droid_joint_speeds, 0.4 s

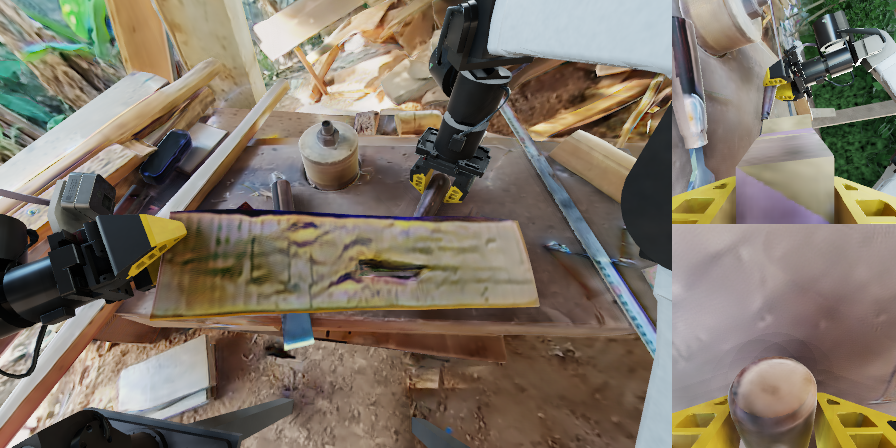R joints 13 136 111 -74 -4 39, 409 -118 24, -15 5 -99, -43 -90 2, 33. L joints 38 72 29 -45 80 15, 227 201 145, 61 -77 -18, -11 -30 95, 40. Camera 117 -6 404, 48 11 -87, 12 -99 -6

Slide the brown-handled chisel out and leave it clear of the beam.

[-0.18, 0.10, 0.21, -0.06, -0.04, 0.50, 1.00, 0.00, 0.00, 0.00, 0.02, 0.00, -0.02, 1.00]
